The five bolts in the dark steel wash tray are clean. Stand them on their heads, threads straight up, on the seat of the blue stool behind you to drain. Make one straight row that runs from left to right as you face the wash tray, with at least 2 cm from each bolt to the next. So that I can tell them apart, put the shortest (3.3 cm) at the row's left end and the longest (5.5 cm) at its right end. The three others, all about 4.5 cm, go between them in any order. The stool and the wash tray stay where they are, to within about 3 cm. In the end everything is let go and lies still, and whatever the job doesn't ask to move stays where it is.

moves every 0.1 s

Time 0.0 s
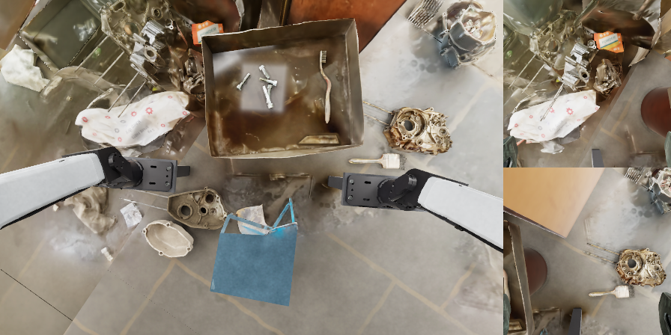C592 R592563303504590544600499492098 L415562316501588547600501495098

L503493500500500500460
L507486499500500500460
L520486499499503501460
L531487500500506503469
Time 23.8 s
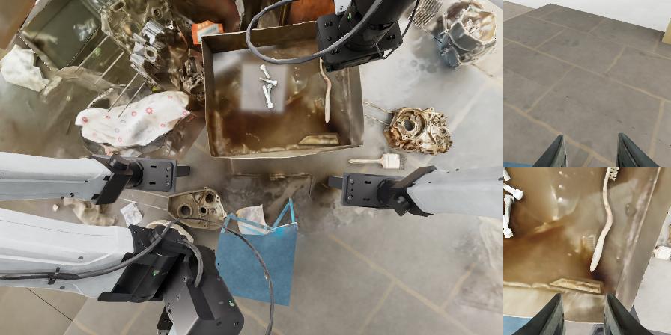C592 R531600294503600498597498524028 L470594168491534406400495508035

R474519496493499501500 L486451489499500493500
R472519497493498501500 L484451490499500494500
R472516499495498502500 L484453491499500494500
R468518499494498503500 L483452490499500494500
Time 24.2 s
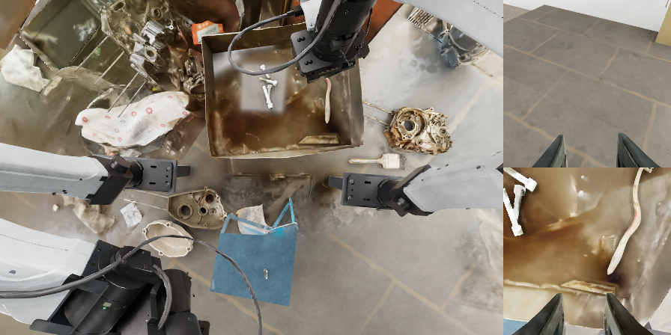C592 R525608293505599490596498528028 L464584165489536407401496510035

R465521498493497503500 L481453489499500495500
R463524497492497502500 L484462491498499495500
R466523496492497502500 L490471495497498495500
R472517498494498503500 L494481498498497496500
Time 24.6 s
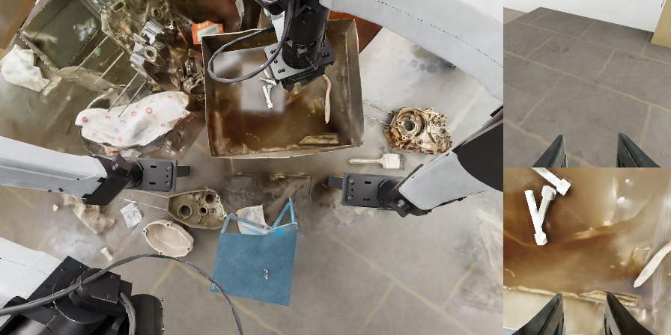C592 R516616291506598482595500533028 L458577162488536408401498512035

R476514500496499503500 L497484500498498497500
R479512500498500503500 L499484501498498497500
R481512500499500503500 L499485501497499496500
R484510499 L499484501497499496500
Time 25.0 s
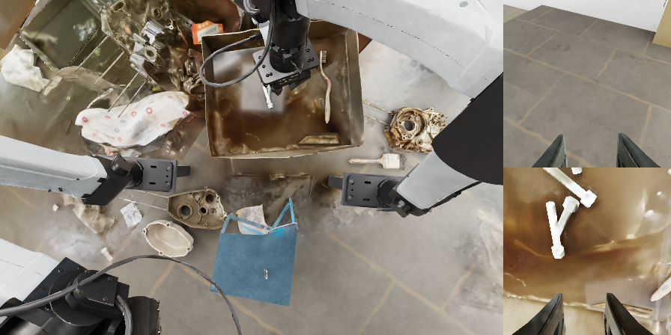C592 R511621291505598480594502534028 L458576162489537408401497510035

R487508500 L499484501497499496500
R488508499498501501500 L499486501497499497500
R488508500 L500490500
R488508500 L500495500
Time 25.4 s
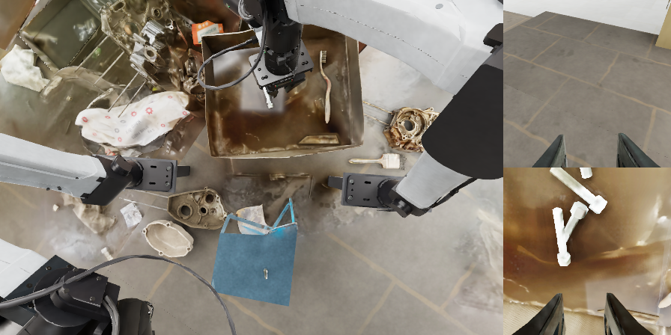C592 R509623291506597478594502534028 L458573162491535407400500510035

R489508500 L500498499
R491505501
R493503500
R494503499
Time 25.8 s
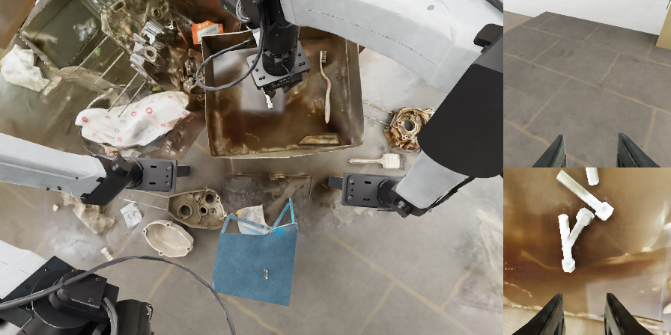C592 R508624291505598479594503534028 L458573162491535407400500509035

R494503499
R494503499
R494503499
R495502500
R496500501
R497499502
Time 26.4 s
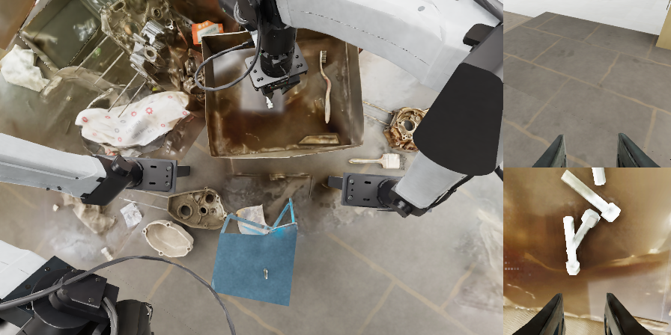C592 R507625291504597478594503534028 L458573162491535407400500509035

R498499501
hold
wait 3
R498503501
R497505501501500500500
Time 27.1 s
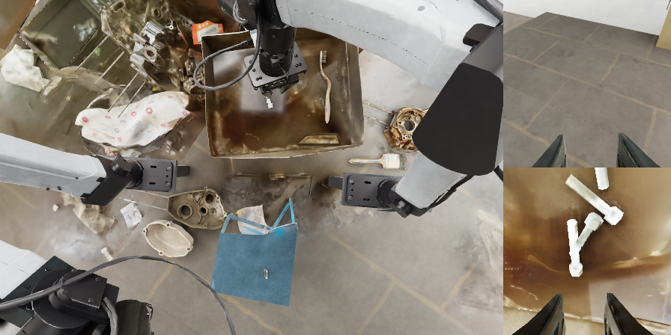C592 R506625291504598478594504533028 L458573162491535407400500509035

R496507500501501499500
R497508499
R498509500501501498500
R499508501
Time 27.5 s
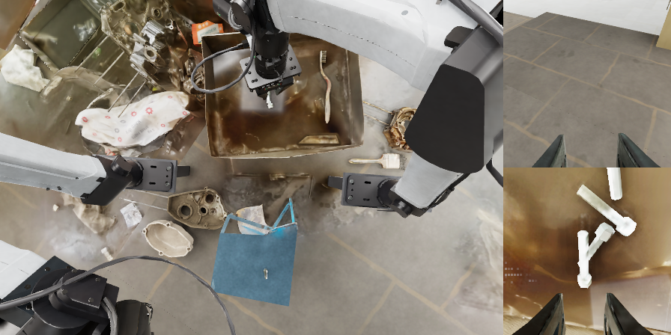C592 R504628291503598479594504533028 L458573162491535407400500509035

R501505500
R503503500
R503502500
R503502500
R504502500
R504502500
R503502500
R503502500
R503502500
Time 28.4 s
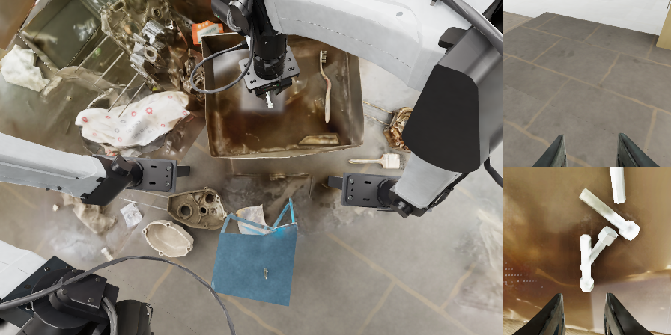C592 R504628291503598480595503532028 L458573162491535407400500509035

R503502499
R503501499
R502501499
R502501499
R502505499496500498500
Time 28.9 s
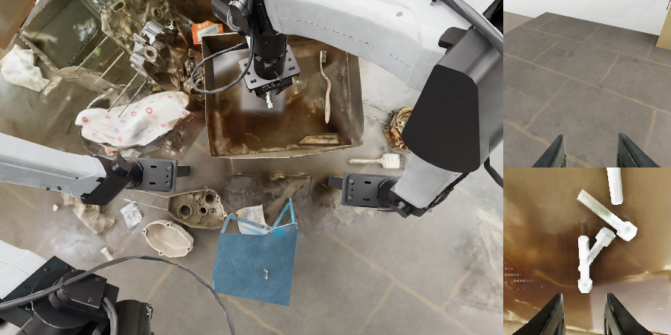C592 R504629291504598480595503533028 L458573162491535407400500509035

R502509500493500496500
R501512502493500496500
R496508505497500500500
R495503505499500502500
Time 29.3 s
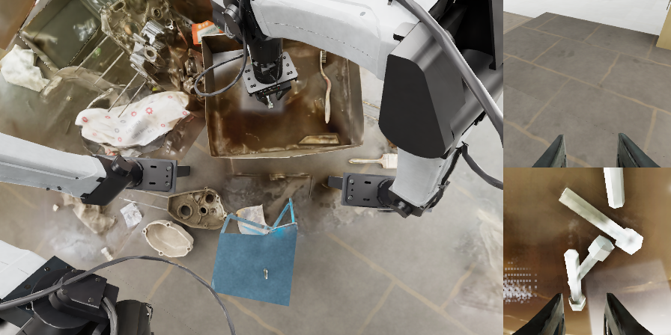C592 R506634290511596473595498533028 L458573162491535407400500509035

R494501506499500502500
R495503505
R495504506499500502500
R495502505499500502500
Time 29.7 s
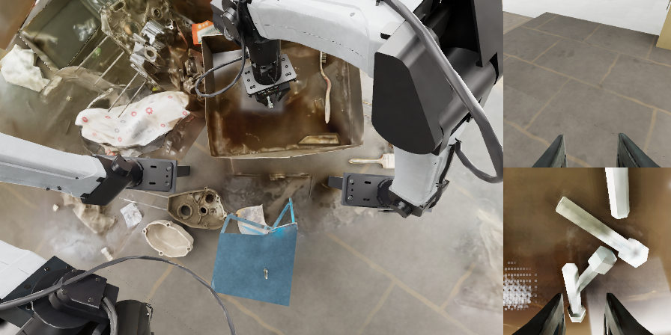C592 R506637290513595472594497533028 L458573162491535407400500509035

R495500505
R494498506
R493495507500500503500
R493495507500500503500
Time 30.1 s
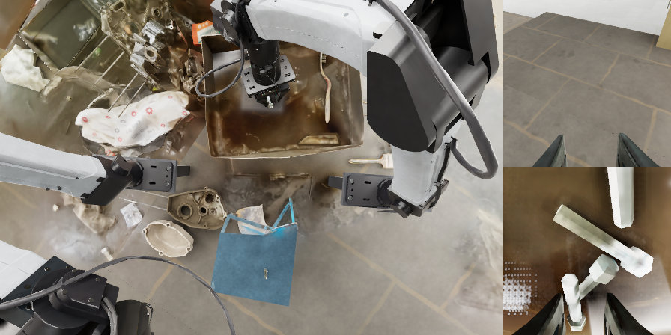C592 R506637290513595472594497533028 L458573162491535407400500509035

R494495506500500503500
R497496503
R499497502499500502471
R500498501500500501471
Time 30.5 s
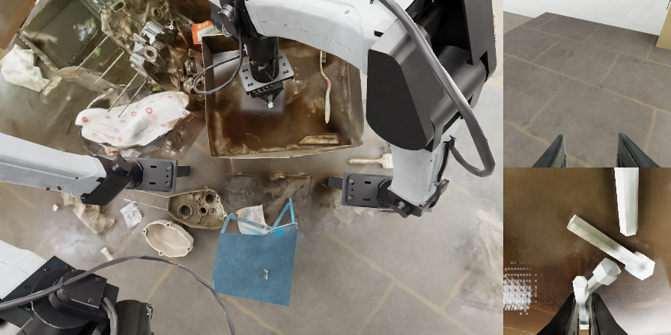C592 R505637291511595472594498533010 L458573162491535407400500509035

R500499501500500501490
R500499500500500501490
R500499500500500501490
hold
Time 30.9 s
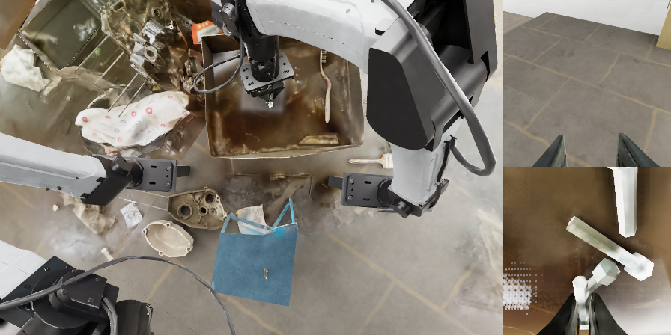C592 R505637291511595471594499533010 L458573162491535407400500509035

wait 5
R501484500503500502490
R501470500505500505490
R499457497506500506490
R498450493504499505490
R498456482502493508490
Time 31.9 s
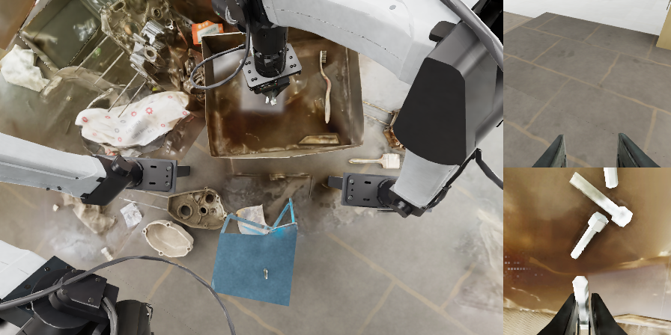C592 R505627290507596474594501533010 L458573162491535407400500509035

R492462476503487513490
R490469465502481517490
R490475457501478518490
R492484452500477517490
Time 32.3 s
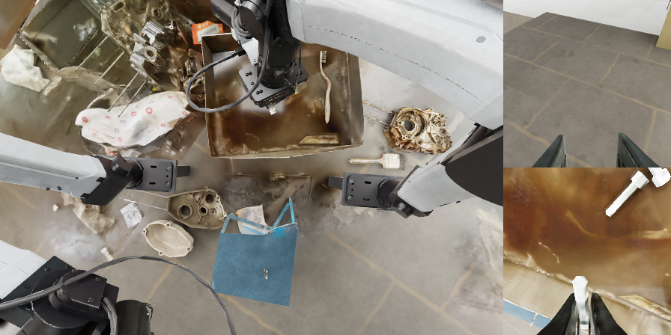C592 R503616281495597478586516548010 L458573162491535407400500509035

R493489450499477516490
R494493449499477516490
R494495449499477516490
R496497449499477516490
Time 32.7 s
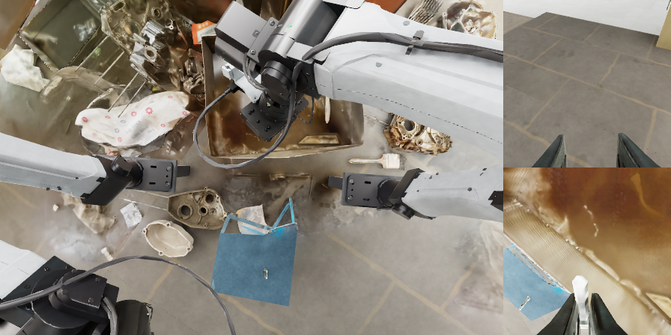C592 R501615266483596476569529567010 L458573162491535407400500509035

R497498449498477517490
R499501449498477516490
R500502449498477516490
R500504448498477516490
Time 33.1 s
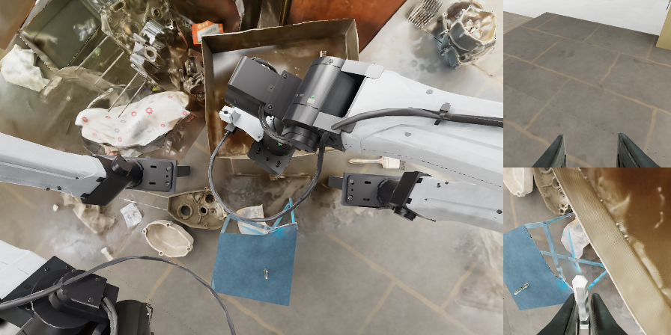C592 R500616252472592472545539580010 L458573162491535407400500509035

R502504448498477516490
R504506449498477516490
R505507449498478515490
R506508450497478515490
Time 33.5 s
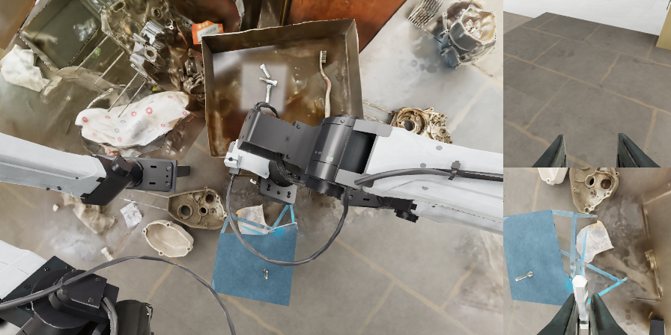C592 R500619237462585464518544588010 L458573162491535407400500509035

R508509450497478515490
R509510451497478514490
R511510450497477514490
R512511451498477514490
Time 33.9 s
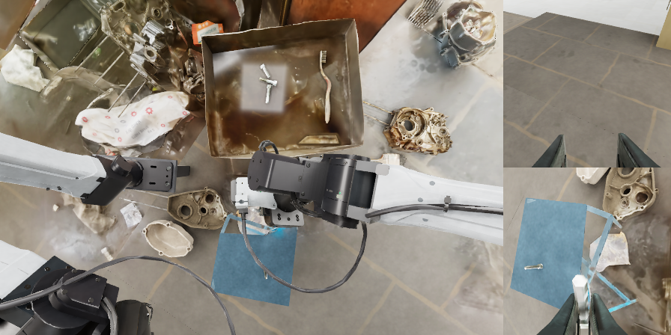C592 R500622222457578455489545588010 L458573162491535407400500509035

R513512452498478514490
R514514453498478514490
R516515454497478513490
R518517455497478512490
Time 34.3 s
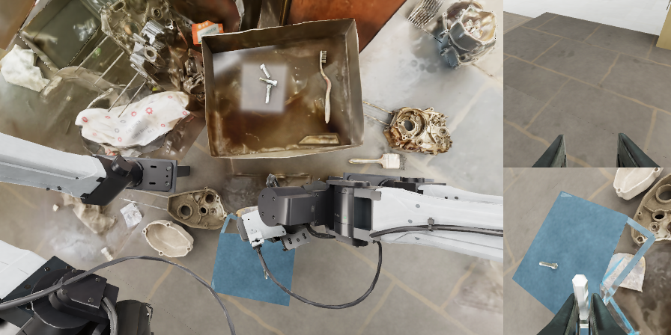C592 R502626208453568444460540582010 L458573162491535407400500509035

R519520455498478512490
R522525456498478510490
R523526457499478510490
R524528459499479509490
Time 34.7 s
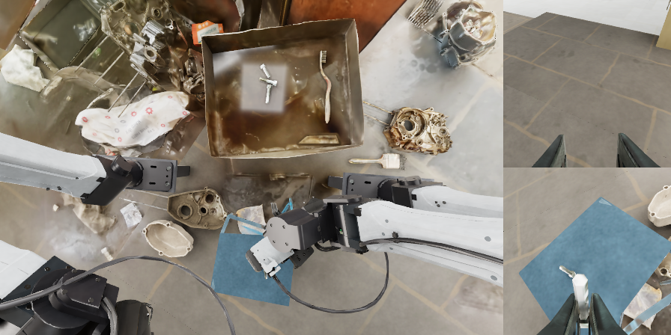C592 R504631194455558432435531570010 L458573162491535407400500509035

R524528460499479510490
R525530463500479509490
R526531464500479510490
R526532465500478511490
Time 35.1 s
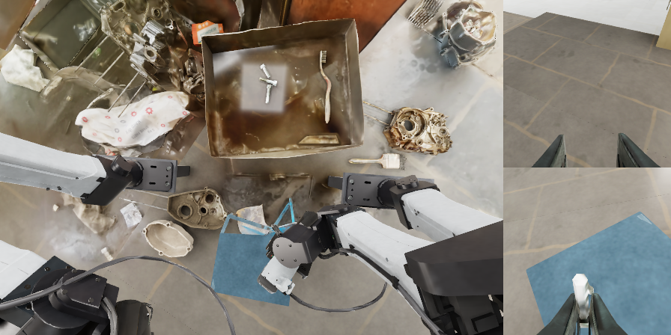C592 R508638181461549422417519553010 L458573162491535407400500509035

R526535466500478510490
R525537469500478511490
R519533471499479512490
R513523479499484509490
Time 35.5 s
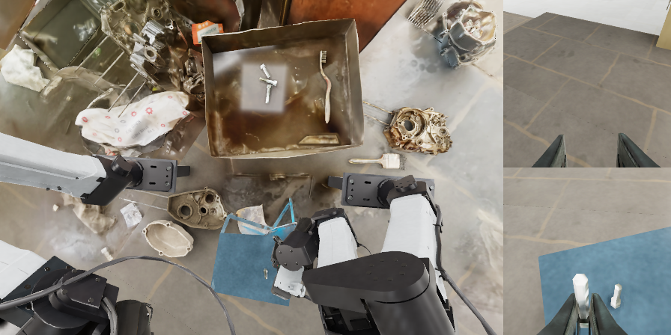C592 R513649172472544415407507535010 L458573162491535407400500509035

R511521484499485509490
R509520487498485511490
R509522488498485509490
R510519491499489505490
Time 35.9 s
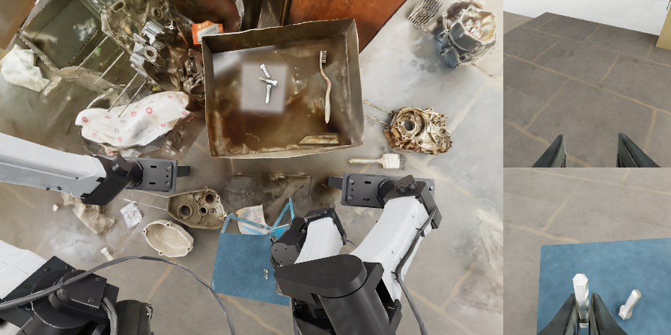C592 R514656169478541411403498524010 L458573162491535407400500509035

R508514493500492502490
R507513495500495499490
R507513496500496498490
R507514497501497497490
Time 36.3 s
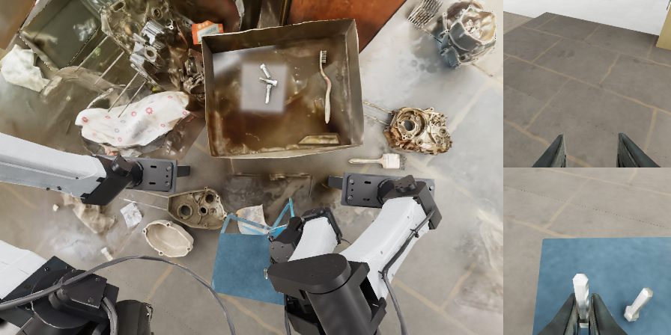C592 R515659169480541411402497520010 L458573162491535407400500509035

R506513497501497497490
R505512497500498497490
R507512497500498497490
R507509498500498497490
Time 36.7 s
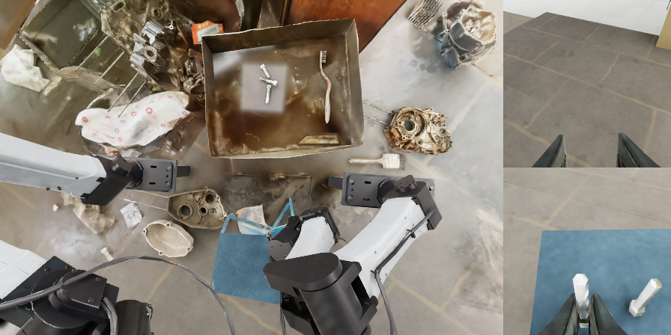C592 R515662169481542411402498520010 L458573162491535407400500509035

R506505497
R505503497
R505504497
R505504497
R505504497
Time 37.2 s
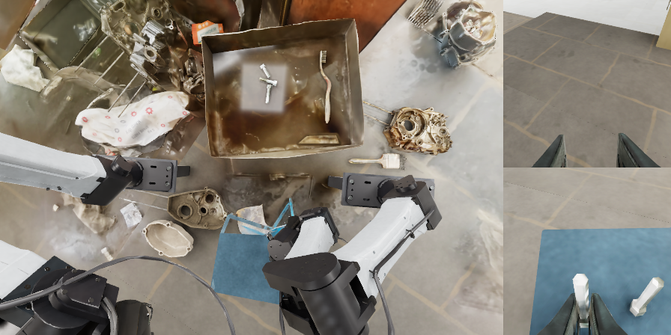C592 R515662169482542411402498519010 L458573162491535407400500509035

R505503497
R504502498
R503501498
hold
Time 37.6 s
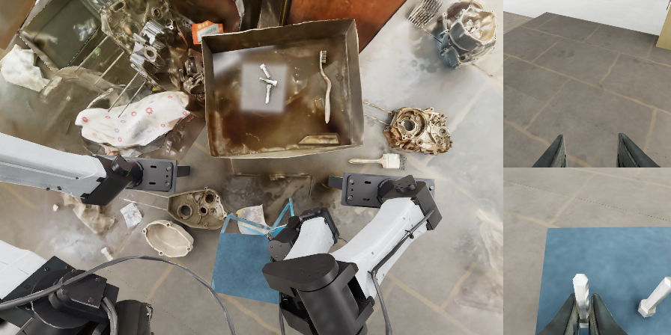C592 R516663168483542411402499518010 L458573162491535407400500509035

hold
hold
hold
R501502502
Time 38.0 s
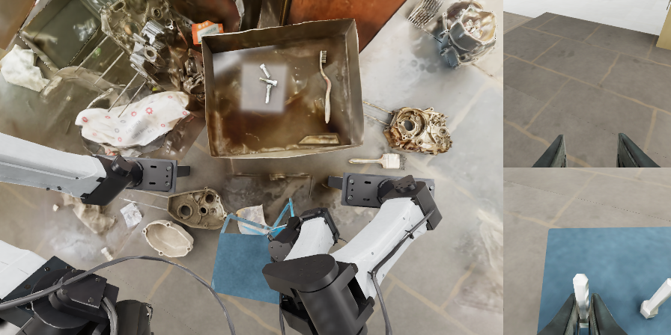C592 R516663168483542411402499518010 L458573162491535407400500509035

R502505503501500499490
R502505503
R500503502
R500502502
R500502502
R500502502
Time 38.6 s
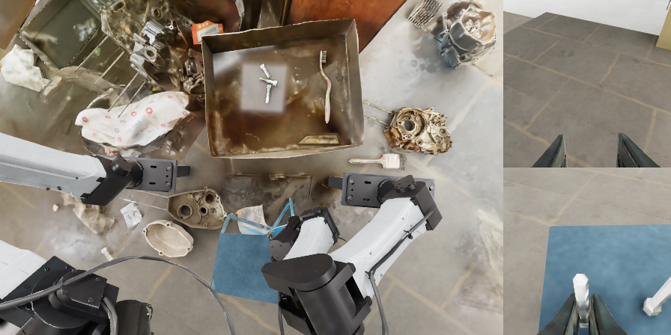C592 R517664168484542411402500518010 L458573162491535407400500509035

R500502502
R500501502
hold
hold
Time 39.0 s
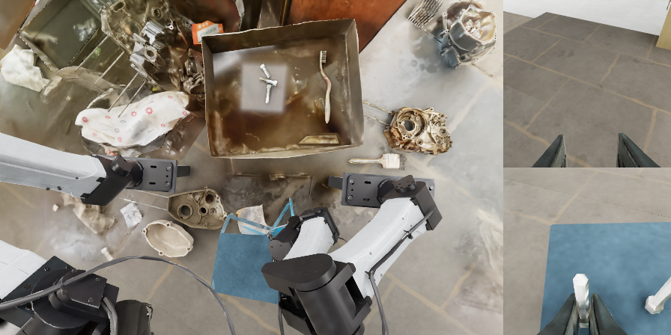C592 R517664168484542411402501518010 L458573162491535407400500509035

R500502501
R500503500
R500503500
R500503501
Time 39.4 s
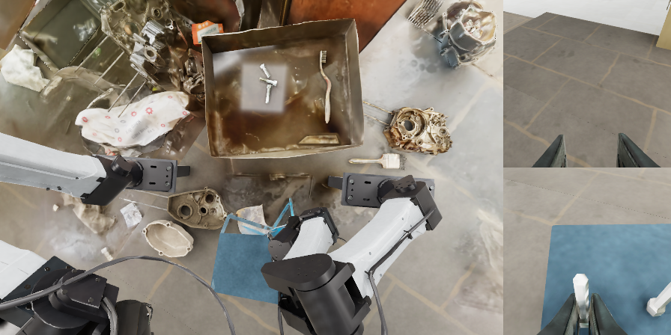C592 R517664168485542410401500517010 L458573162491535407400500509035

R500503502501501500525
R500503502501501500525
R499502501501501500518
R498500500
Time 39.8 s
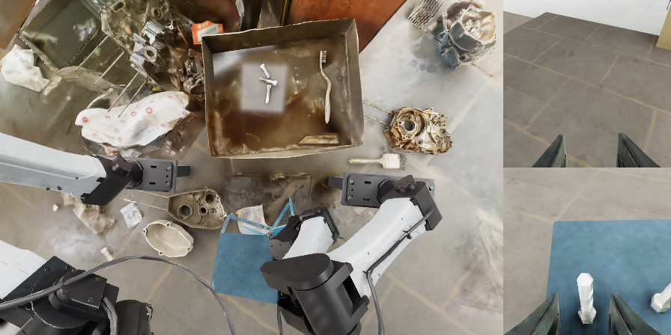C592 R518665168485542411401501517034 L458573162491535407400500509035

R498499500
R498499500
R499498505500502499500
R500497509501503498500
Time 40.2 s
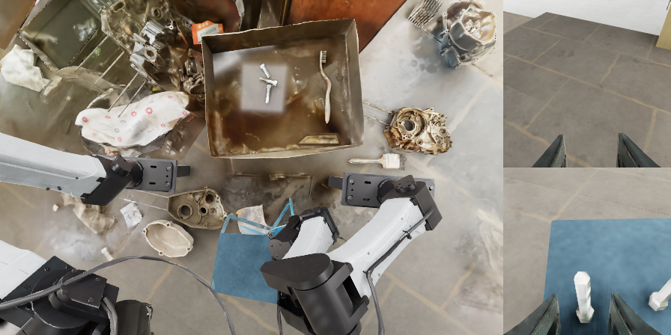C592 R517665169484543411402501518034 L458573162491535407400500509035

R501495514501505497500
R501491517501506497500
R501478520500507499500
R499465521499507502500
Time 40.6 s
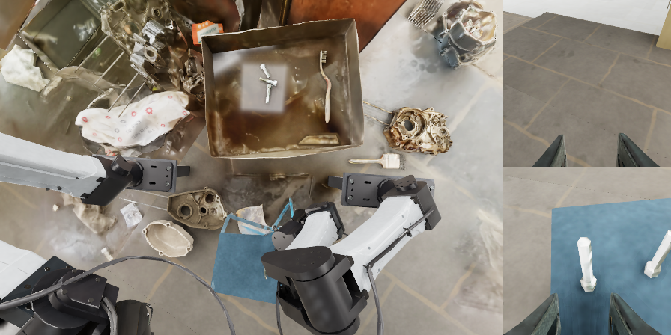C592 R519663175481546413403505524034 L458573162491535407400500509035

R489458520499506503500
R481459519499503503500
R474454523503504508500
R473449526506505513500
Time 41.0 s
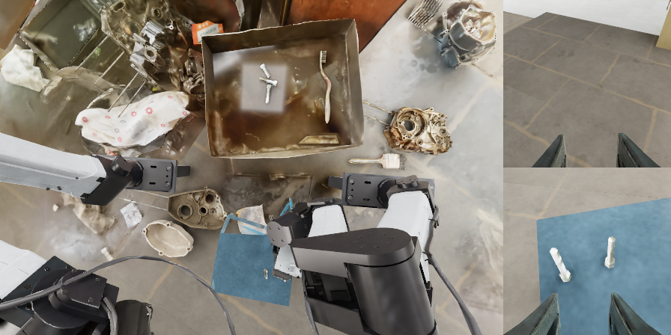C592 R514652183475550417405506532034 L458573162491535407400500509035

R474445532510506516500
R474448539513507516500
R477455540515508516493
R478462537516507516493
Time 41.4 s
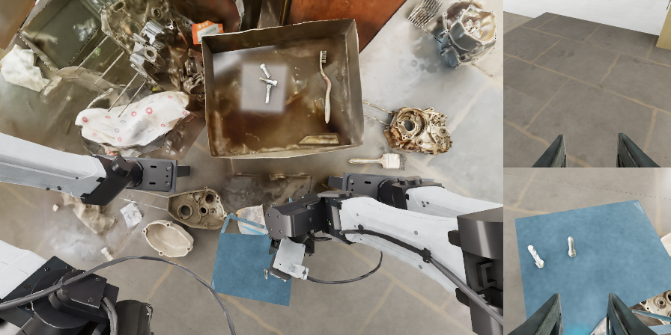C592 R510638195465559427408495540030 L458573162491535407400500509035

R480467536517507515500
R479467537518507514500
R480468539519506513500
R481468541520506512500
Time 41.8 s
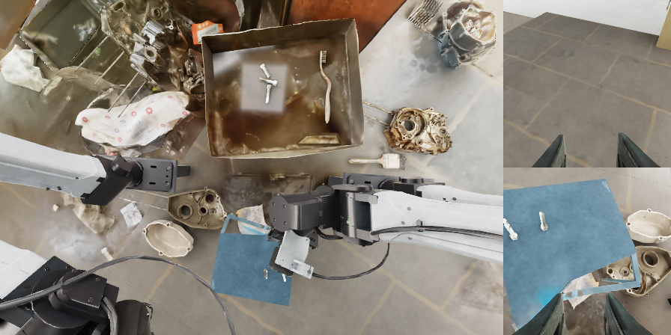C592 R508630207457569442412482544028 L458573162491535407400500509035

R483470543521505511500
R485471544522505510500
R487472545522504508500
R488473546522504507500
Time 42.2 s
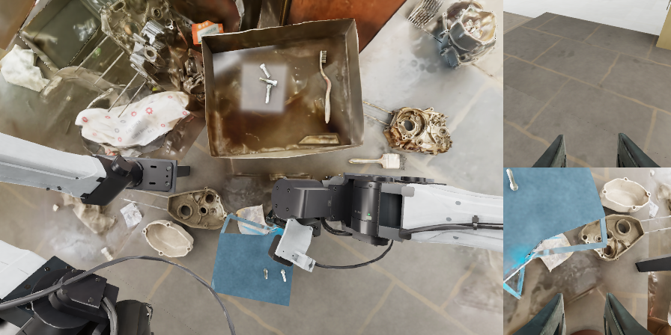C592 R506624220452578460415471544028 L458573162491535407400500509035

R489475548522503506500
R491476548522503504500
R493478549522502502500
R493478549523501501500
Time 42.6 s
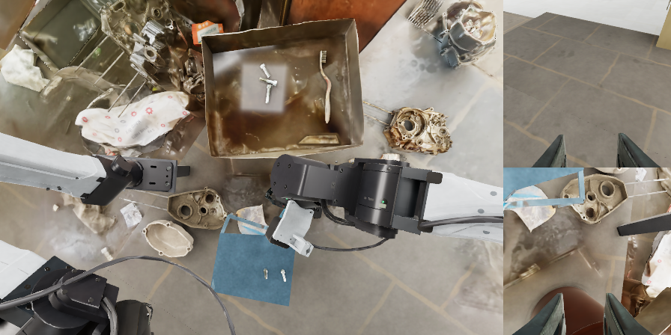C592 R506620234453586479416464541028 L458573162491535407400500509035

R493480550523500499500
R495484550522500497500
R496488551521500495500
R497490551521500493500
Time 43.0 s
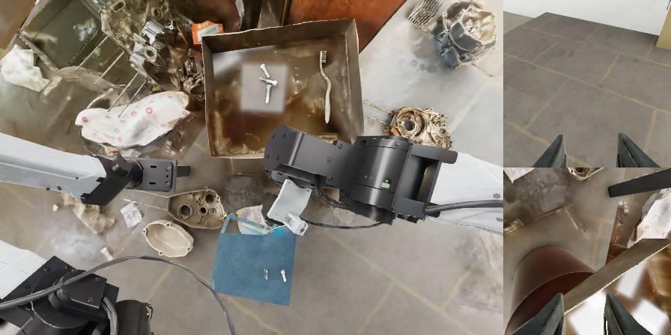C592 R506616247457590495414462535028 L458573162491535407400500509035

R497491552521499492500
R497492552520499491500
R498494552519498489500
R498496551518498488500
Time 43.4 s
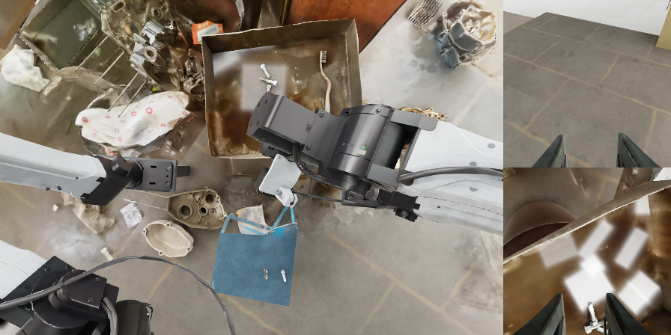C592 R505616264470594513409467527028 L458573162491535407400500509035

R498499551518498487500
R498501551517497486500
R498504550516497484500
R499506548514497484500
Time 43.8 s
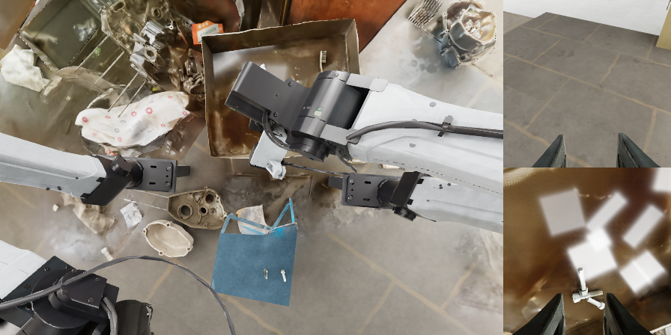C592 R504619278484595526404479521028 L458573162491535407400500509035

R500502535511498489500
R501504530509498490500
R499505526508498491500
R499508526508499490500
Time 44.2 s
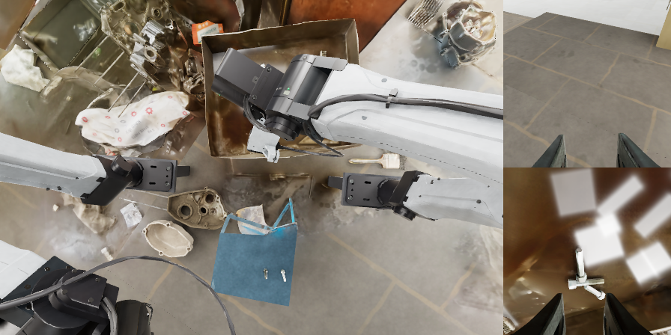C592 R504622285494595532402488517028 L458573162491535407400500509035

R500507522507499492500
R499504518506500496500
R498503515504500499500
R498503512503501500500
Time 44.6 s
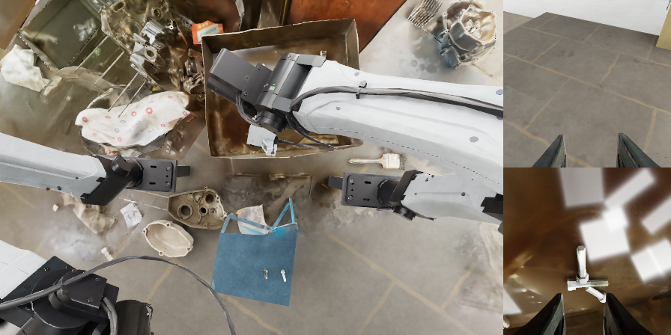C592 R504627290500593536401494515028 L458573162491535407400500509035

R499504510
R499505509
R500506508
R501507508
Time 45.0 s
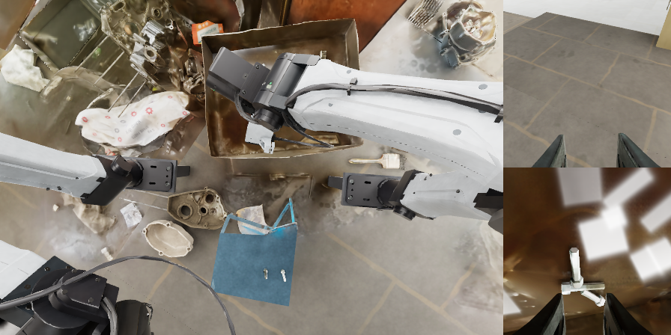C592 R503628291499593536401493516028 L458573162491535407400500509035

R503505506
R504503505
R504502504
R504502504
R504502504
R504502504
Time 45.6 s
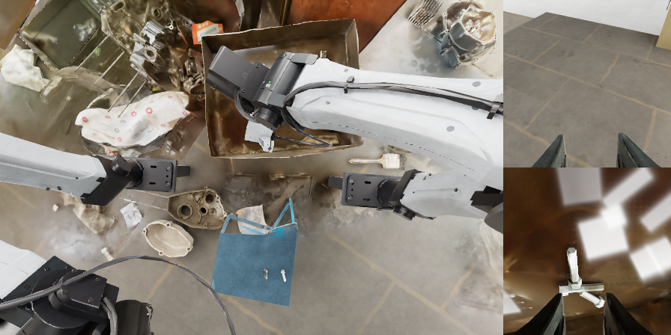C592 R503629292499593537402493516028 L458573162491535407400500509035

R504502503
R503501501
R502501500
R502501499
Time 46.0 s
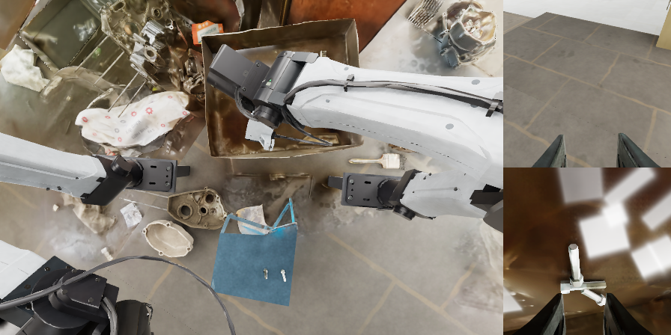C592 R503629293500593537402493516028 L458573162491535407400500509035

R502501499
R502502499
hold
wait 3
R501504497
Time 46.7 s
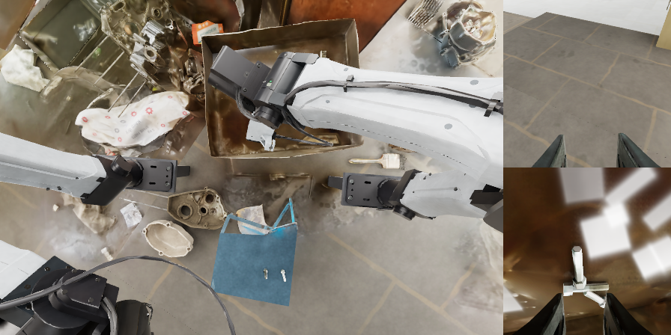C592 R504630292500593537402494516028 L458573162491535407400500509035

R503509495
R503513495499500498500
R501513496498500496500
R499513497498500496500
